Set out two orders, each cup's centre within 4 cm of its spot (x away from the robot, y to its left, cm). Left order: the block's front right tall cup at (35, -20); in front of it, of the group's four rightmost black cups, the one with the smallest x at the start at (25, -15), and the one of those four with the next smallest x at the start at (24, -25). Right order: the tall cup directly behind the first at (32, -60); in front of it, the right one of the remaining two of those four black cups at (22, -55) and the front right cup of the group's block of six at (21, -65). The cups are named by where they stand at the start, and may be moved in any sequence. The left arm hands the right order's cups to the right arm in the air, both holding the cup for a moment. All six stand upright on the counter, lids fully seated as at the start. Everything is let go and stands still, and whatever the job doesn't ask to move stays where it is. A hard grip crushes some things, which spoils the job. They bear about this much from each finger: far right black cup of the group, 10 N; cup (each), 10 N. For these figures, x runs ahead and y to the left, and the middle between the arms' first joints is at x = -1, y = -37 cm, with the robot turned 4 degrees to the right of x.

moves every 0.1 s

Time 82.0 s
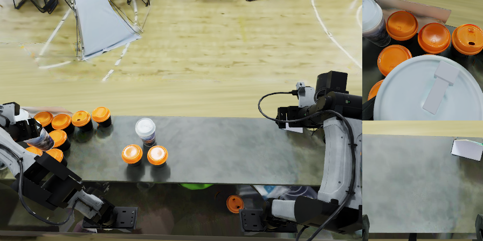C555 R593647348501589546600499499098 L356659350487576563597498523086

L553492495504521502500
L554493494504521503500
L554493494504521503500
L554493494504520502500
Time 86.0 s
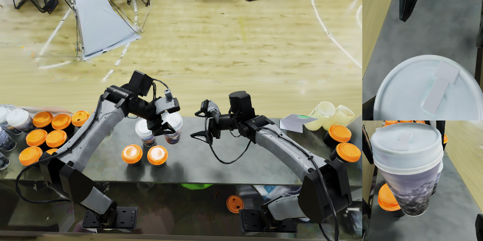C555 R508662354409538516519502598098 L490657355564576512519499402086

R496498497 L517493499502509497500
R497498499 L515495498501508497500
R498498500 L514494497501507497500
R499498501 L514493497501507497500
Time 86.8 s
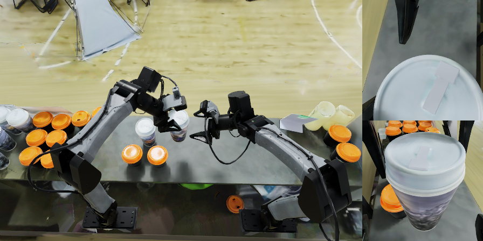C555 R508661353409538515517502599098 L495658357565575507512499401086

L506493494501505497500
L505494495501504497500
L505494495501504497500
L505494495501504497500
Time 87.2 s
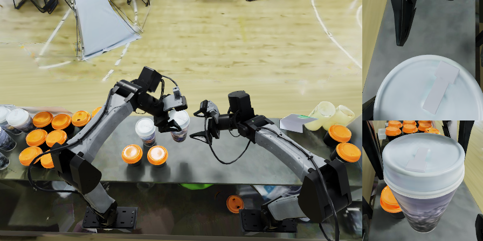C555 R508661353409538515517502599098 L496657357566575506511499401086

L504495496501503498500
L503496497
L501498498
hold
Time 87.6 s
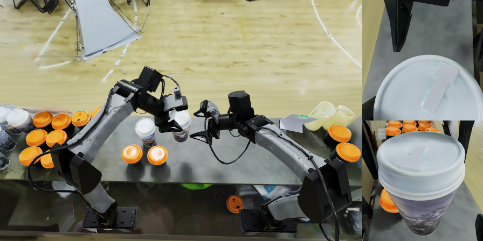C555 R508661353409538515517502599098 L497656356567574505508500400086

hold
hold
R491504501
R482506502
R478509504
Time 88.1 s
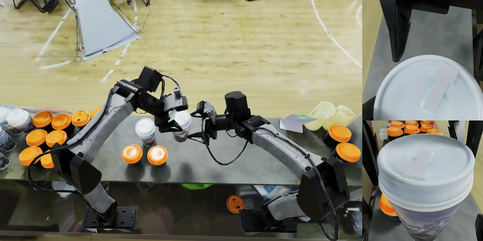C555 R504662353408537513515500599098 L497656356567574505508500400086

R481509505
R488506506498503500500
R490504506498503500500
R491503506499503500500
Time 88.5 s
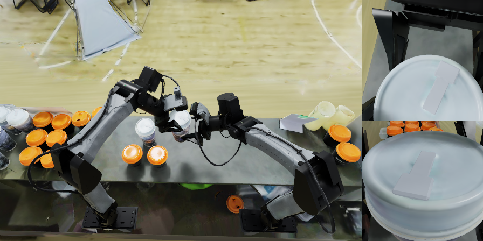C555 R499665354408538513515501599098 L497656356567574505508500400086

R490503505
R491503504
R492503505
R492503505
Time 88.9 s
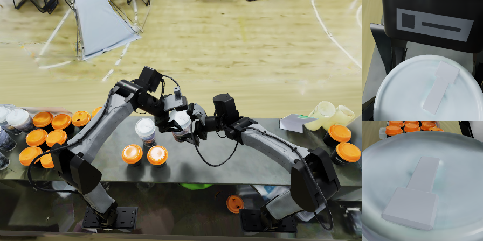C555 R496666354408538513515501599098 L497656356567574505508500400086

R493503505
R496502504
R498500503
R499499503
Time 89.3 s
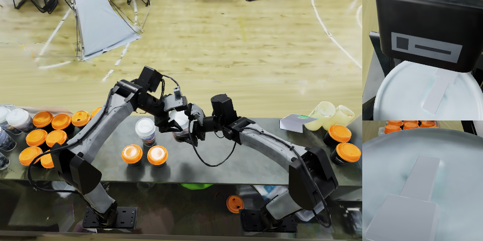C555 R495667355409538514515501599098 L497656356567574505508500400086

R499498503
R499498503
R499498503
R500499502
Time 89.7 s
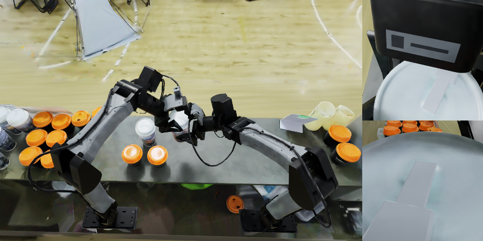C555 R495666355409538515516501599098 L497656356567574505508500400086

hold
hold
hold
hold
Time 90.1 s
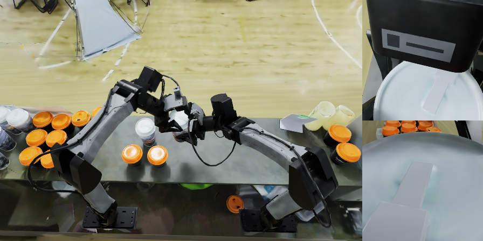C555 R495666355409538515517502599098 L497656356567574505508500400086

R500500500500500500481
R500500500500500500481
R500501500500500500491
hold
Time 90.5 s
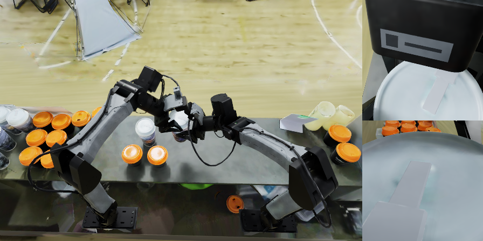C555 R495666355409538515517501599080 L497656356567574505508500400086

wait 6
R500499499
R500497499
R500497499
R500497500
R500497499
R500496499
R500497499 L500500500500500500512
R500497500 L500500500500500500512
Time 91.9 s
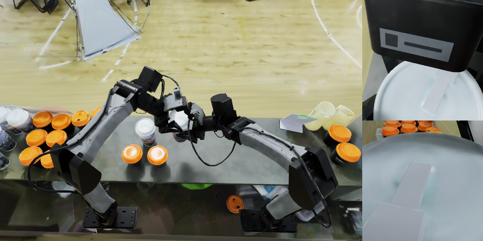C555 R494666355409538515517502599080 L497656356567574505508500400094

R500497500 L501500500500500500507
R500497500
R500498499
hold
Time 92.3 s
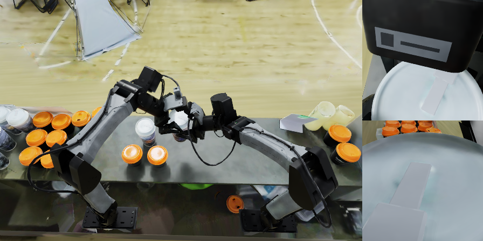C555 R494666355409538515517502599080 L497656356567574505508500400097

L497497501
L495494500
L489487501
L486480503
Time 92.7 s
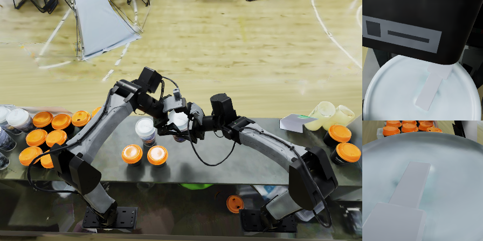C555 R494666355409538515517502599080 L495656354565576503508497400097

R513504503501502500500 L482467505503500497500
R527509507501505500500 L480459506504500496500
R537515507500506500500 L480463509505497496500
R543519506500506500500 L480474513504493496500
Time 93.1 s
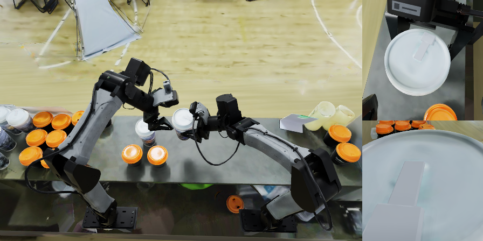C555 R501668358410539520522503597080 L488647354565575506511498401097

R542520503501505501500 L478491515502486497500
R541520502502504501500 L476496516502481497500
R540519500501503501500 L474503515501476498500
R540519500501503501500 L473510516498472500500
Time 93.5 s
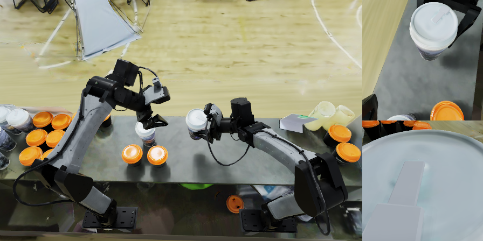C555 R514674361412539527530503595080 L482645357566572520526503404097

R539519500502503501500 L471516518496470501500
R539519499502503501500 L470518520495469501500
R539519499502503501500 L469518521496468500500
R539519498502502501500 L469517521496468500500
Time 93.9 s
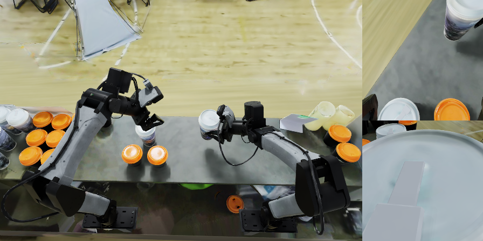C555 R527679364414539533538503593080 L474650361558573536551502414097

R538518498502502501500 L468516520497468500500
R537519498502502501500 L467516521497468500500
R537521497501502501500 L466516521497467500500
R537524497500502501500 L466516521498467500500
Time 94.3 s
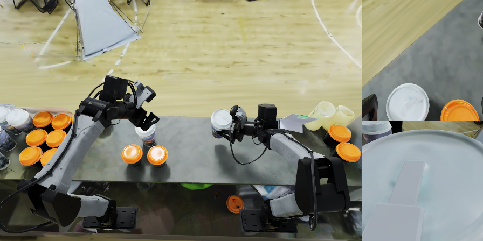C555 R540682367417537541544500590080 L467655365546573550573501432097

R537527497499502501500 L466516521498467500500
R536530496498502501500 L464516521498467500500
R531532495498502501500 L464515521499467500500
R527532494499501501500 L463515520500467500500
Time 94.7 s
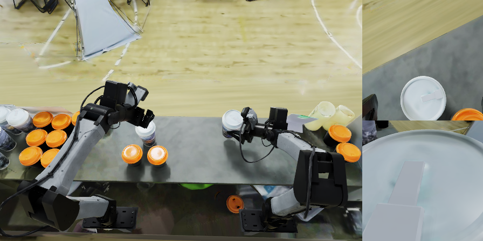C555 R552688370420538546549500587080 L459660370531574560589500454097

R518536492 L463515519500466500500
R511538492499499502500 L462514519500466500500
R504536490499498502500 L462514520500466500500
R502534488497499502500 L462515520500466500500
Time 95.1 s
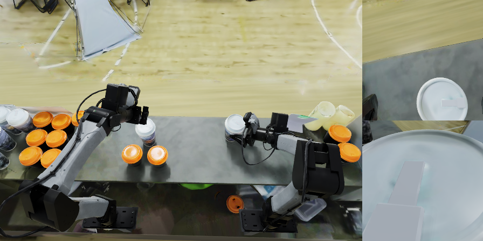C555 R556697371420538547550499587080 L451663373513573567598500481097

R501524489498499502500 L462518520500466500500
R501516489498499503500 L463522520499466501500
R501511490498499503500 L462524520498466501500
R501511489497499502500 L462523520499466501500
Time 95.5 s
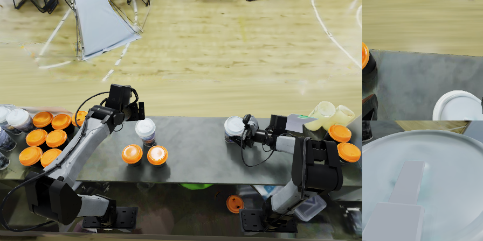C555 R555699370420538547550499587080 L443668378494574567600500509097

R501511489497499502500 L461521520500466501500
R501511490497499502500 L462518519501466501500
R500511490497499502500 L462516519502466501500
R500507494 L463512520503466501500
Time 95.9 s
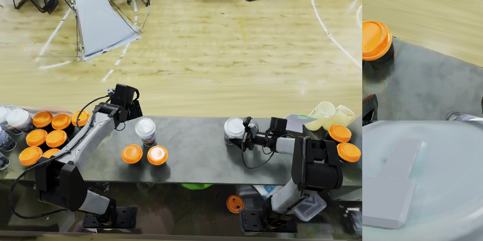C555 R556702368419538545549502587080 L434676381475576560593501537097

R500501498 L463508521504466501500
L463507521504466501500
L463508520504466502500
L463509520504466502500
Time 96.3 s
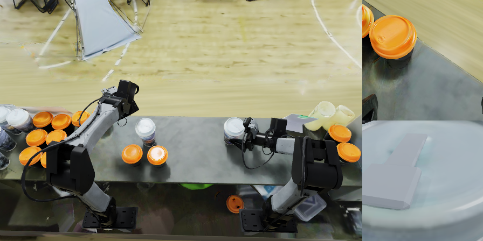C555 R556702368419537545549502587080 L426680385458576549578502562097

L463509519505467502500
L463509519505467502500
L465510518505469503500
L468510518506473503500
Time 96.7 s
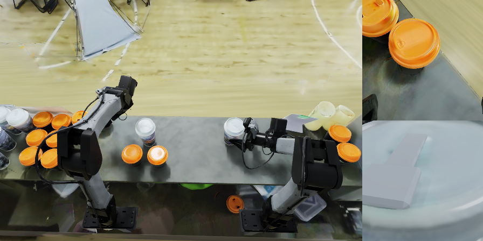C555 R556702368419537545549502587080 L418684389446576536558503581097

L472509515505478503500
L475507512504483503500
L478506512504487503500
L480507510503489503500
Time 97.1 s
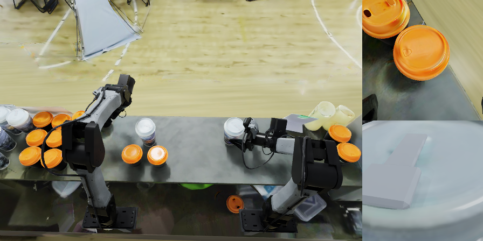C555 R556702368419537545549502587080 L414687391442576530547501589097

L481507509502491503500
L482507510501492504500
L482507510501492504500
L482507510501492504500
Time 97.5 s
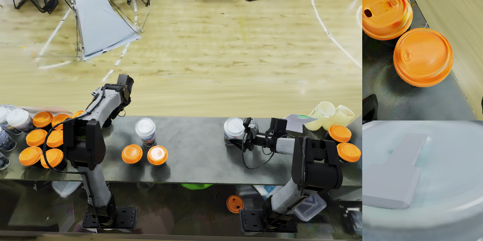C555 R556702368419537545549502587080 L412689392440575528543500590097

L484506508501493503500
L486504507501494503500
L487502506501495504500
L488502506501496504500
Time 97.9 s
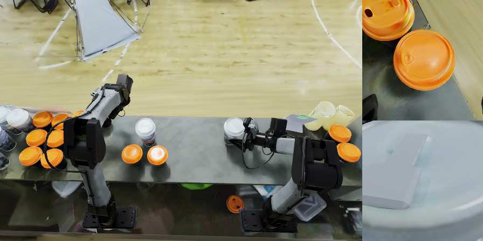C555 R556702368419537545549502587080 L411689392440575527541500591097

L488502506501496504500
L488503506500496503500
L490502505501496503500
L494501503501497502500
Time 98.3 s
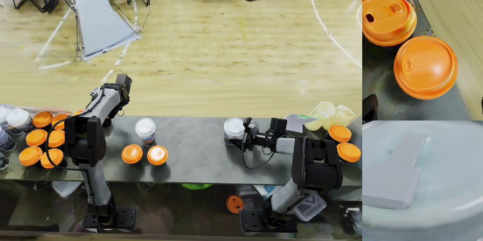C555 R556702368419537545549502587080 L408690393437574525538501592097

L498499502
L499499502
hold
hold
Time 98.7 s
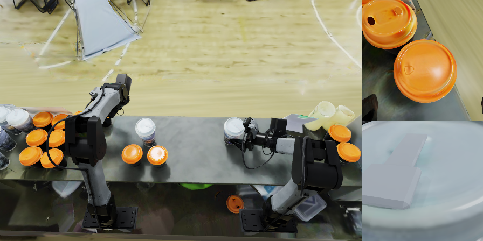C555 R556702368419537545549502587080 L408690394436573525537500593097

hold
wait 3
R501500500500500500519 L497514501499499500500
R501500500500500500519 L494527503499497500500
R503498498500500500509 L489535504499497500500
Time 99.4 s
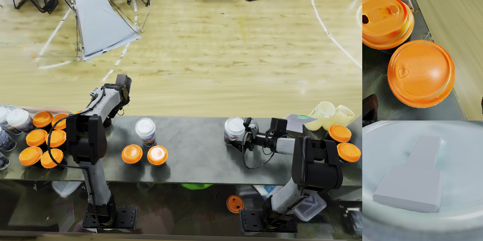C555 R556702368419537545549502587097 L406693396436573525535499594097

R506497496 L486538500498498500500
R505496497 L489528495497499500500
R509491496503499500500 L488519495495501500500
R511487494503499500500 L488513498496502500500
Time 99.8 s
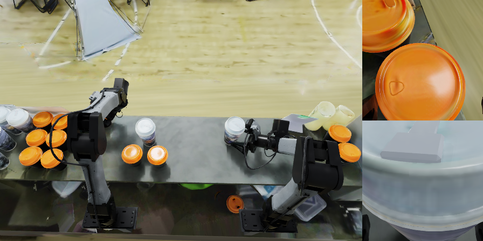C555 R559704365419539544551507586097 L402699397435572524532497595097

R512485495505499499500 L489511498496502500500
R510482498508498499500 L493512497495503500500
R508484498507497499500 L497511497495503499500
R508485498506497499500 L499510497496503499500
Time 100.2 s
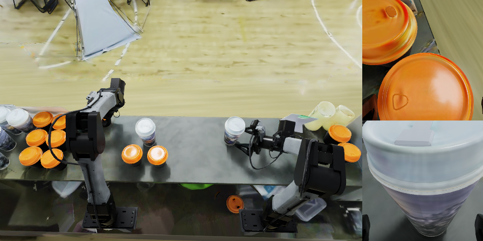C555 R563702363419539544551508586097 L398700398435572523531498595097

R507486499507497499500 L500509497496503499500
R507485500508498499500 L500509498497503499500
R506486499507498499500 L500509498497503499500
R506486499506498499500 L500509498497503499500
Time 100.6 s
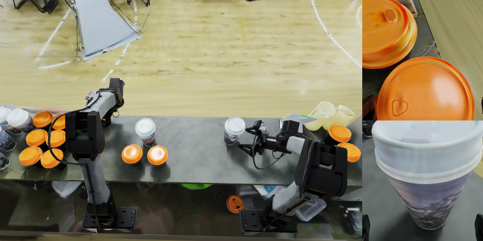C555 R565701362419539544550507586097 L397700398434572523532498595097

R504487501506498499500 L501509497496503499500
R502489502506498499500 L502509497496503499500
R500490502505498499500 L503509497496503499500
R499490502504499500500 L503508497497503499500
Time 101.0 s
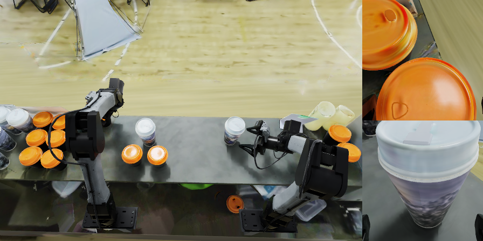C555 R566700362419539544550505587097 L397701398434572523532499595097

R500490502504499500500 L503508497497503498500
R499491502503499500500 L502507497497502498500
R500492502 L502507496497501499500
R500495501 L501505497
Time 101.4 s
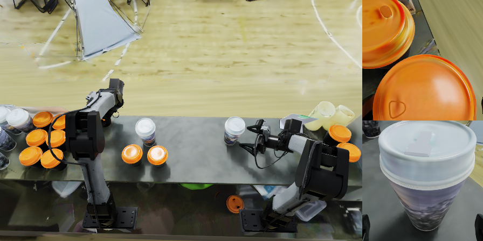C555 R566698362419537545549502587097 L398701398436573523534500594097

R499498500 L500504497
R499500500 L500503497
L500501498
hold
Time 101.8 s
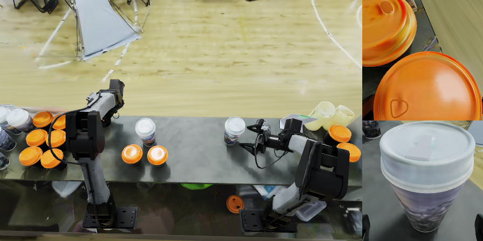C555 R566697362419537545549502587097 L398702398436573522534501594097

hold
hold
L500500500500500500490
L500499500500500500490
L500499500500500500495
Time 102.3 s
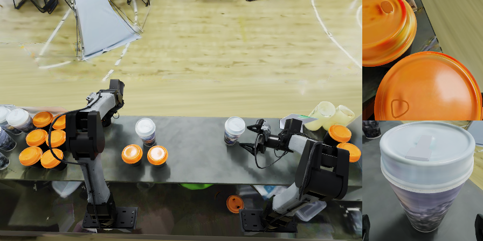C555 R566697362419537545549502587097 L398702397436573522534501594089

hold
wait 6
L500499500501500500506
L500499500501500500506
hold
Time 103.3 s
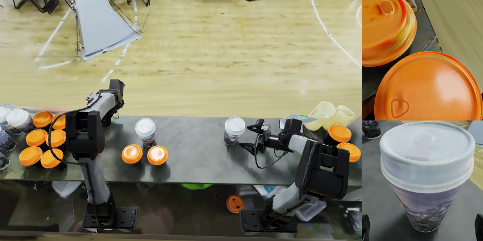C555 R566697362419537545549502587097 L398702397436573522534501594093

hold
hold
hold
L500498501501500500493
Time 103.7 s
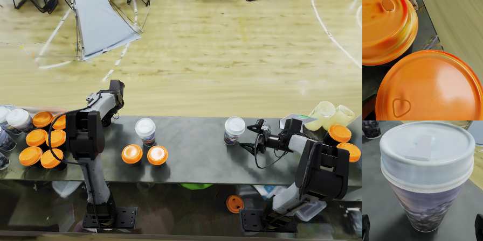C555 R566697362419537545549502587097 L398703397436573522534502594092

L500498501501500500493
L500498501
L500498501
L500498501
L500498501
L500498501
L500498501
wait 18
L501493500
L502487501
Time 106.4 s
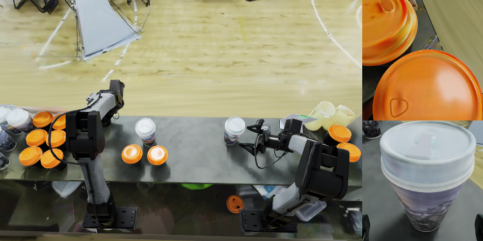C555 R566698362419537545549502587097 L398703397436573522534502594088

L503473501
L504459504
L504464506504500500500
L503475506505500500500
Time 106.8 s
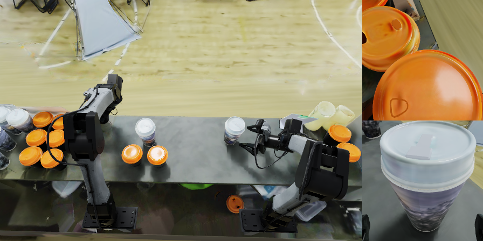C555 R566698362419537545549502587097 L398694397436574522534502594088

L503489503
L503496501
L503496501
L503496501
